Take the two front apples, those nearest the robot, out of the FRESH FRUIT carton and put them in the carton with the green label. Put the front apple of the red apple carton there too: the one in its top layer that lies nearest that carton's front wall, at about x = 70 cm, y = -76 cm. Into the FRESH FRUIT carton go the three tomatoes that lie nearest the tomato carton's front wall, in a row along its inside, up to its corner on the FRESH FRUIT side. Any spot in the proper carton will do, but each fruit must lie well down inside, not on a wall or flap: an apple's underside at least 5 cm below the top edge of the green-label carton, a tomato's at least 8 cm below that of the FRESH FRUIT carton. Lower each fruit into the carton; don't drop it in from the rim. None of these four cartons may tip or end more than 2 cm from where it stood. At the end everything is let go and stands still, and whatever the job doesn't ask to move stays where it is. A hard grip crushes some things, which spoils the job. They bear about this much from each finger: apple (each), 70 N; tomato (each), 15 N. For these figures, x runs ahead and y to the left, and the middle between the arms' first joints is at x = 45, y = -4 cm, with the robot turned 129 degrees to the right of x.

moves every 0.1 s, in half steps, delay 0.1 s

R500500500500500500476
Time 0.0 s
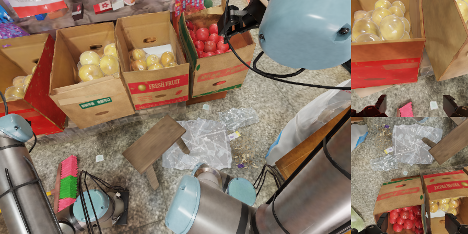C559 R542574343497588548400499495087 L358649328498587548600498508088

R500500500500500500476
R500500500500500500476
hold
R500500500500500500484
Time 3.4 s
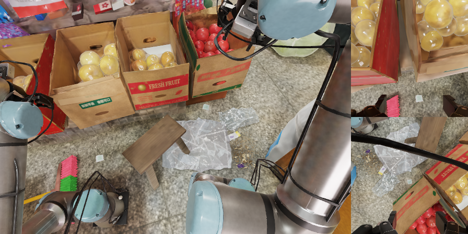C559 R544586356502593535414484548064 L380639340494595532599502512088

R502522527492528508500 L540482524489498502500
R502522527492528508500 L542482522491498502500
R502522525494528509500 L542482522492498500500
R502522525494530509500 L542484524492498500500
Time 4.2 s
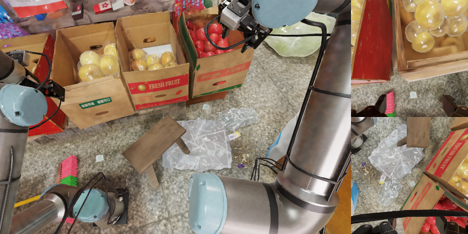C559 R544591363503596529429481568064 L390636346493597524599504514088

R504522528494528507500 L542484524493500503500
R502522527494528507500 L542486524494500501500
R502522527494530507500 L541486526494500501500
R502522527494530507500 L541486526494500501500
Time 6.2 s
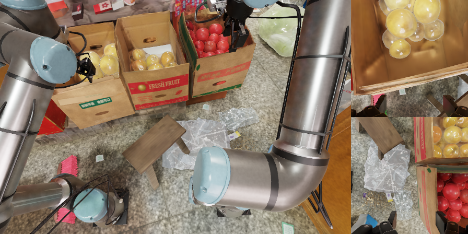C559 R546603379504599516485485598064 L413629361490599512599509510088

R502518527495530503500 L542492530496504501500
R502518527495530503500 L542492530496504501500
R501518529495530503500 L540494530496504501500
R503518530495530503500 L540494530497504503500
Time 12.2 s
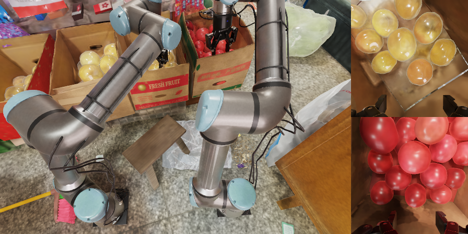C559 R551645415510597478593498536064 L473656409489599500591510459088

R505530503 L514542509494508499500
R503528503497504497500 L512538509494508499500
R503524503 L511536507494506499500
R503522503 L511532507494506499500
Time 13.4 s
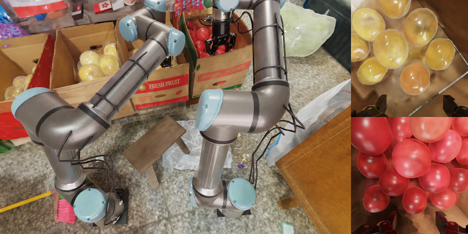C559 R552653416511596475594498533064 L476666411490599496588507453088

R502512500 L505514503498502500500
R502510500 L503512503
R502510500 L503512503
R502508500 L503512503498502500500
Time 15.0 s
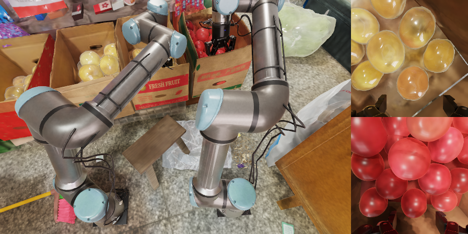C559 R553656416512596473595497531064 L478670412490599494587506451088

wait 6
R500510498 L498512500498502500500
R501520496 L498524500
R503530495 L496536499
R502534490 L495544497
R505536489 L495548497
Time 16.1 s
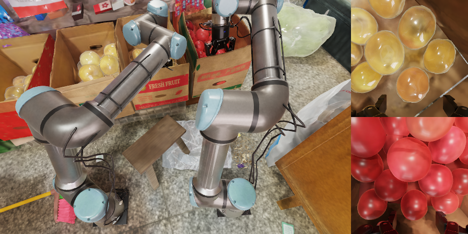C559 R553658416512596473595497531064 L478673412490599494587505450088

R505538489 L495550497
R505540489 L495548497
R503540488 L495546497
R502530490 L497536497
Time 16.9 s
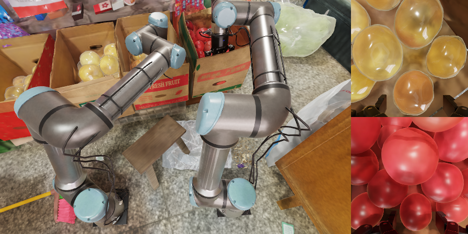C559 R554667414512596473595497531064 L477683412490599493586505450088

R504526491 L495530497
R504524493 L495528497
R504522493 L497524497
R503520495 L497522497
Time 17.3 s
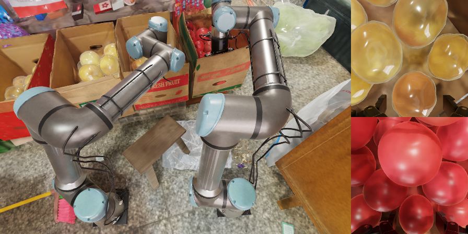C559 R554670413512596473595497531064 L477687412490599493586505450088

R503516495 L497520497
R503514495 L497518495
R501514494 L497516495
R501512494 L497514497
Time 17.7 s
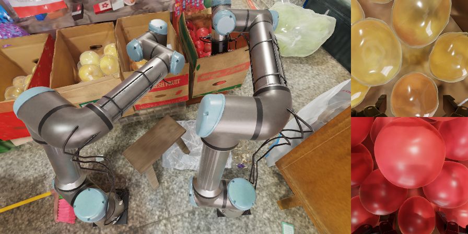C559 R554673413512596473595497531064 L476690412490599493586505450088

R501512494 L497512497
R501510494 L499512498
R503508497 L499510498
R503508497 L499510498
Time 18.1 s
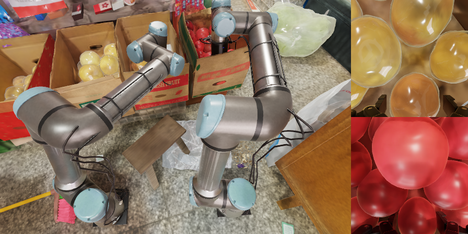C559 R555674412512596473595497531064 L476692412490599493586505450088

R503506497 L499508498
R501506496 L499508498
R501506496 L499508498
R501506496 L499508498
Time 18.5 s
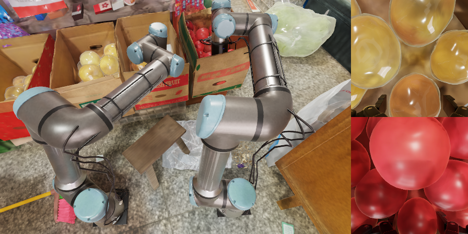C559 R555675412512596473595497531064 L476693412490599493586505450088

R501506496 L497508497
R501506496 L497508497
R502504499 L497506497
R502504499 L499506498
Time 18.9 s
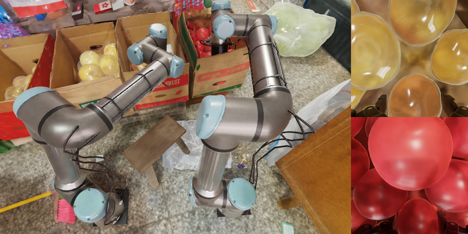C559 R555676412512596473595497531064 L476694411490599493586505450088

R502504499 L499506498
R501504496 L499506498
R501504496 L499504498
hold
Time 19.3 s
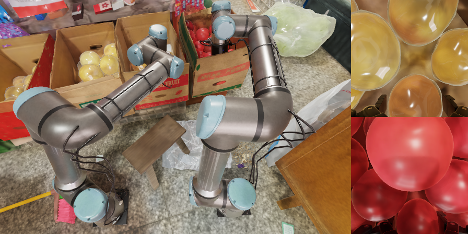C559 R555677412512596473595497531064 L476695411490599493586505450088

hold
hold
hold
hold
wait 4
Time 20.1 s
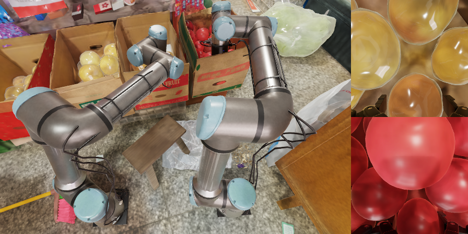C559 R555677411512596473595497531064 L476695411490599493586505450088

R500500502500500500489 L500500500500500500460
R500500502500500500489 L500500500500500500460
R500500502500500500489 L500500500500500500460
hold
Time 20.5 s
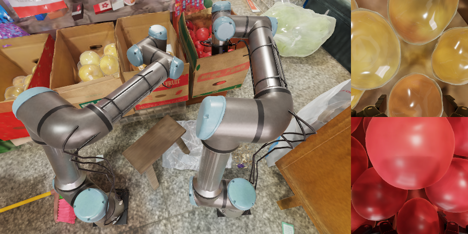C559 R555677411512596473595497531061 L476695411490599493586505450082

R500500502500500500493 L500500500500500500460
L500502500500500500460
L500502500500500500460
L500502500500500500460
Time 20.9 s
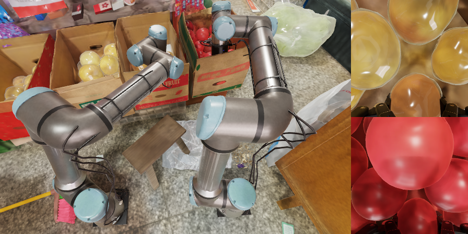C559 R555677411512596473595497531053 L476695411490599494586505450068

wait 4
R500490500 L500488500
R498482500 L500476500
R498472500 L500464500
R498466501 L500454500
R498464501 L500448500
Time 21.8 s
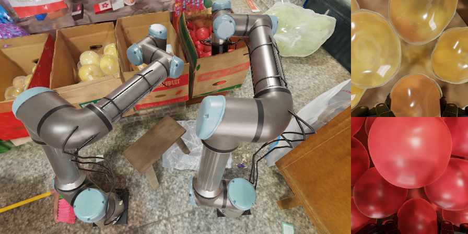C559 R555675411512596473595497531053 L476693411490599493586505450068

R497462503 L500446500
R497462503 L500446500502500499490
R497462503 L500446500
R496462501501500502500 L497446497
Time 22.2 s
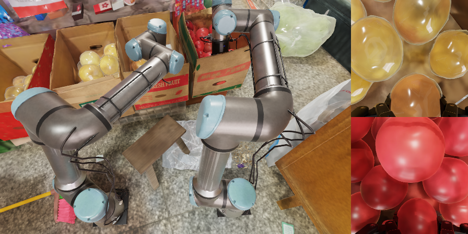C559 R555671412512596473595497531053 L476688411490599493586505450068

R494462501503500505500 L495446497503498497490
R492462500505500505500 L493448494
R492462500505500505500 L491448494503496497490
R492462500505502505500 L491448494503496497490
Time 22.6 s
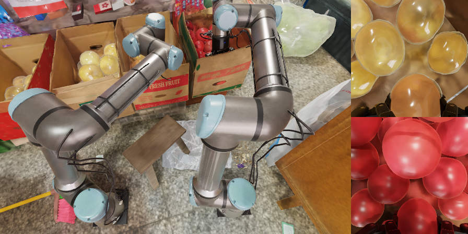C559 R554667412510596474595498531053 L475682411491599494587505450068

R490460500505502505500 L489446493505496497490
R490460500504502507500 L489446493505496497490
R490460500504502507500 L489446493505496497490
R490460500504502507500 L489448493
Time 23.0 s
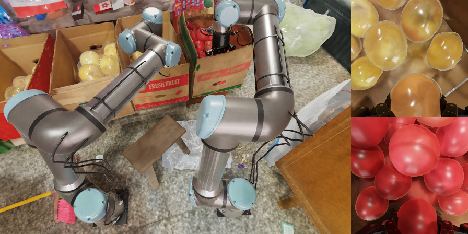C559 R552663412508597475595500530053 L474676410492600496587505452068

R488460497504502507500 L489448493
R488460497504502507500 L490448491505498497490
R486460497506502508500 L490448491505496497490
R486460497506502508500 L488448491505496497490
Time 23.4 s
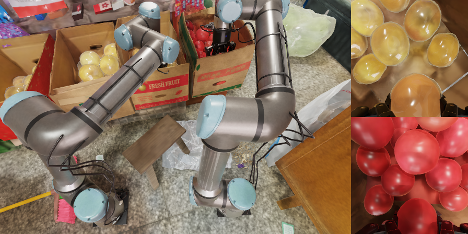C559 R551658412505597477596502529053 L473670409493600497588504453068

R486460499506502508500 L488448491505496497490
R486460499506502508500 L487448493505496497490
R486460499506502508500 L487448493505496497490
R484462496506502508500 L487448493505496497490
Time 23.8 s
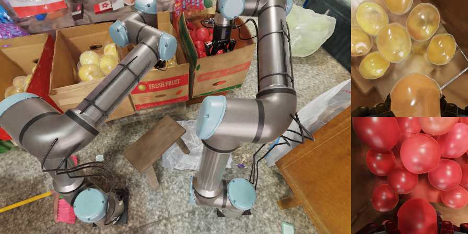C559 R549654412501598479596505529053 L472665408495600499589504454068

R484462496504502507500 L487448493505496497490
R482462496504502507500 L486448491503496497490
R482462498504502507500 L486448491503496497490
R482464498504502507500 L486448491503496497490
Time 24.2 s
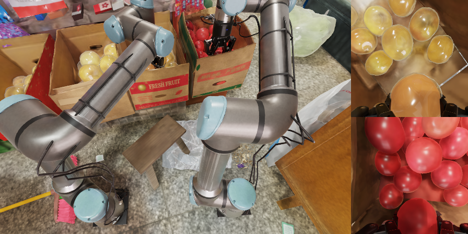C559 R547650412498598481596507528053 L471659407496600500590504456068

R482464498507502506500 L486448491503496497490
R482464498507502506500 L486448491505496497490
R482464496507502506500 L485448492505494497490
R481464495505502505500 L481450492505494497490
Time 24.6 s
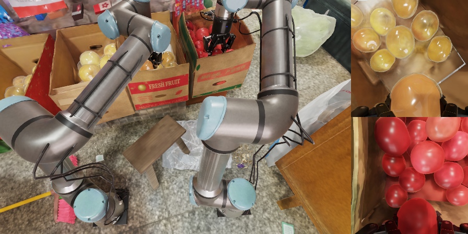C559 R545646411495598483596509527053 L469653406497600501590503457068

R479464495505502505500 L479450491503494497490
R476466496505502505500 L478452491503492495490
R476466496505502505500 L478452491503492495490
R474466496505502505500 L476452488503492495490
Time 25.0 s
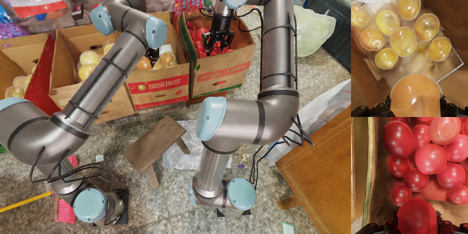C559 R543642411493599485596511527053 L467648405498600503591503459068

R474466496505502505500 L476452488503492495490
R475466494505502505500 L476452488503492497490
R477466495505502505500 L476454488503492497490
R475468494505502503500 L474454490503492497490
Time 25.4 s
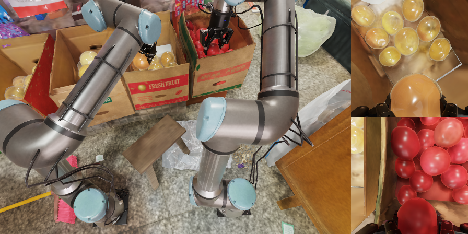C559 R540639411491599486596513526053 L464642404500600504593501462068

R474468496505502503500 L472456489503490495490
R474468496505502503500 L470456489503490495490
R472468496505502503500 L470458489501490494490
R472470496 L470458489501490494490
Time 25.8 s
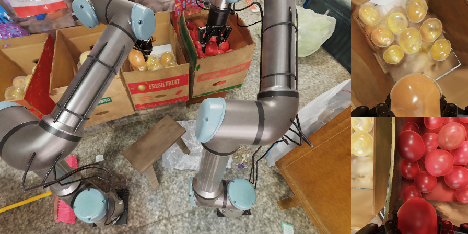C559 R537635410489599488596514526053 L461637402502600505594500466068

R472470496 L468458488501490494490
R472470496503502503500 L468458488501490494490
R472472496 L468460488503490495490
R474474496503502503500 L468460488503488495490
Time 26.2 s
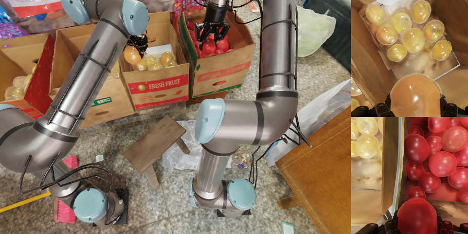C559 R533632410488599490596514525053 L458633401504600506595498470068

R474476496 L468462488501488496490
R476476496505502503500 L470466489501490496490
R476478496 L472468489501490496490
R478480497 L474470490501492496490
